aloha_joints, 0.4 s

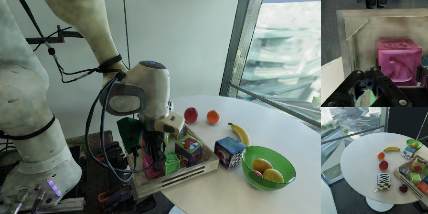R joints 4 -6 -22 -169 -9 164 -9, 317 -86 44, 0 -1 -100, -2 100 -1, 49. Camera 188 -454 480, 33 82 -48, 93 -36 2
[0.071, -0.104, -0.380, -2.953, -0.164, 2.857, -0.149, 0.56]

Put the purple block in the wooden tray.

[0.072, -0.104, -0.381, -2.953, -0.161, 2.857, -0.156, 0.75]
